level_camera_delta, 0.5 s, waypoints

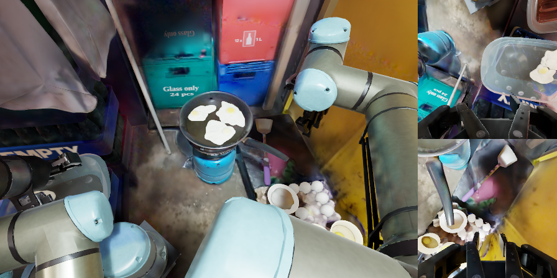R 313 566 405, 23 97 -8, 74 -12 66, 39. L -374 529 252, -6 87 49, -88 18 -43, 69. Camera 1005, 0 84 54, 100 0 0

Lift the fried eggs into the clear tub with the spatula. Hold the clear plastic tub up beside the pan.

R472571613505566512501 L351559465506475491501
